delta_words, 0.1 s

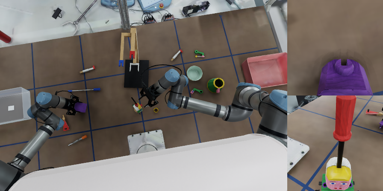R -13 1184 168, -58 70 -42, -59 0 80, 60. L -487 1304 150, 39 92 -7, 17 1 99, 68. Camera 1347, -1 98 18, 100 1 0

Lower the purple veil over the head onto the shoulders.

R right 1 up 2 away 1 tipaway 0 open 1 L left 1 up 4 tipaway 0 close 40
